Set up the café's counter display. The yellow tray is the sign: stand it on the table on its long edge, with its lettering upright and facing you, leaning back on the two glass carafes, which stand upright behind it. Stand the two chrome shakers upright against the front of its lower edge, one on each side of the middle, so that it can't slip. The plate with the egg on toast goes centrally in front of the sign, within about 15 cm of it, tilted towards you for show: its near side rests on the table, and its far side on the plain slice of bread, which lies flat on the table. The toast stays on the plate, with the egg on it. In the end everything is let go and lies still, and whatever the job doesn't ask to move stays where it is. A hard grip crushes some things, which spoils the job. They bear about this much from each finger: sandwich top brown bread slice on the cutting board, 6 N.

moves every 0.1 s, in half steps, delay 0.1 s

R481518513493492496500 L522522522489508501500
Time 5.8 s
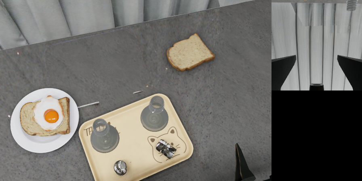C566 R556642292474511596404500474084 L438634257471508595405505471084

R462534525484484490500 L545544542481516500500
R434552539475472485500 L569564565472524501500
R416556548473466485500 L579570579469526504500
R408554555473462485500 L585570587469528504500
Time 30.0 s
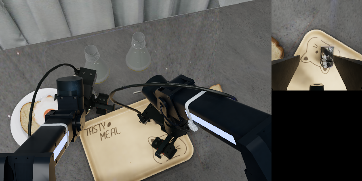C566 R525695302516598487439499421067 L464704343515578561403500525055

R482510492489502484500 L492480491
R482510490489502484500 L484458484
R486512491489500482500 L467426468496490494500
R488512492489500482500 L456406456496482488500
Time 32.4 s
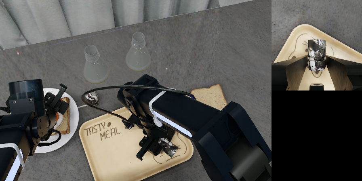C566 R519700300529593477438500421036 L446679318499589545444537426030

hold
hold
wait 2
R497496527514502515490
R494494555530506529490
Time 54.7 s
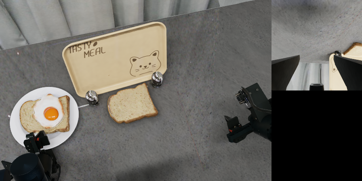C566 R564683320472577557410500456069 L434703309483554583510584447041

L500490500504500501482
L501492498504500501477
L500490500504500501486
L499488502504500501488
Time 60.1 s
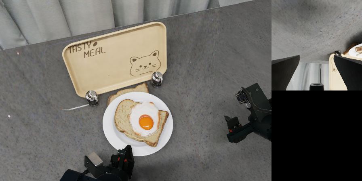C566 R564683320472577557410500456069 L495699301528543586485590460005

hold
hold
L499504502497500501514
L501504504495500503511
L501508504493500502522
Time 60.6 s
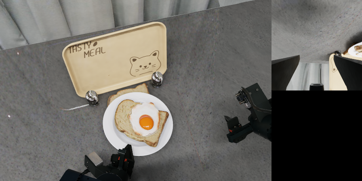C566 R564683320472577557410500456069 L495698302528542586485591460011

L500514500491498503514
L500516500489498503523
L498516499489498503516
L498516499489498503524
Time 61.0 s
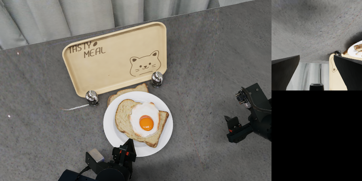C566 R564683320472577557410500456069 L495698303527545585484590458038

L499516497489498503516
L499516497487498502523
L499518497487498502516
L497518495489498503520
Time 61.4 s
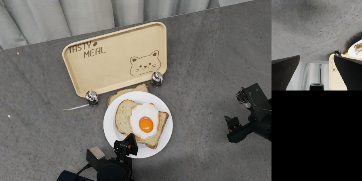C566 R564683320472577557410500456069 L496699305527548584484588455071

L497518491489498503512
L492516474491498503506
L486514459491498501500
L481506456491496501500
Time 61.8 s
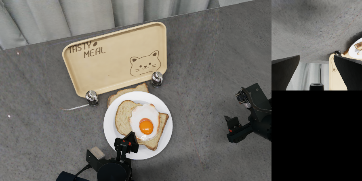C566 R564683320472577557410500456069 L495700302527550582483587453083

L477496461494494500500
L452470454491484501500
L427450446486474504500
L417438447484466503500
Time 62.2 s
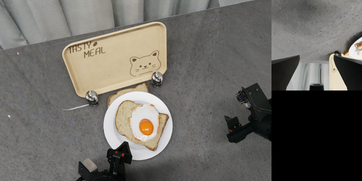C566 R564683320472577557410500456069 L488692294521551583487586451083

L416448442480466504500
L429468447480472504500
L446482454482478502500
L469504466484488503500
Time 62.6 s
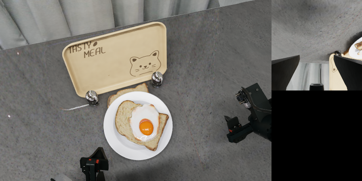C566 R564683320472577557410500456069 L477680288508555583494584446083

L484514480489494503500
L492518487489498501500
L495516490491498501500
L497514489491498501500
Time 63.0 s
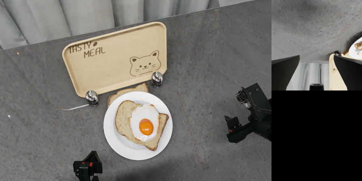C566 R564683320472577557410500456069 L474680286505557582496582443083

L497516489491498501500
L497510491495498503500
L497506495
L499504497
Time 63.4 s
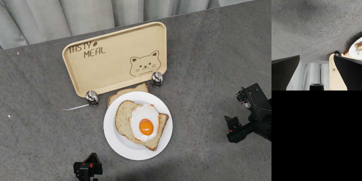C566 R564683320472577557410500456069 L474681285504559580496581441083

hold
hold
hold
hold
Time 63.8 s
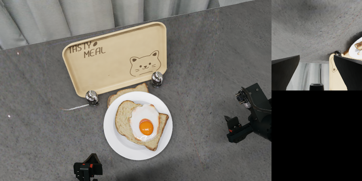C566 R564683320472577557410500456069 L474681284504559580495580441083

hold
hold
hold
hold
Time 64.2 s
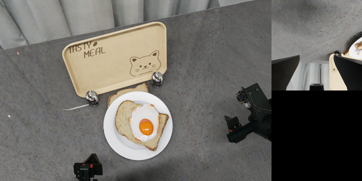C566 R564683320472577557410500456069 L474682284504560580495580441083

hold
hold
hold
hold
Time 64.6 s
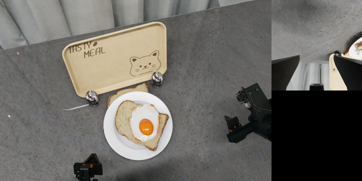C566 R564683320472577557410500456069 L474682284504559580495580441083

done
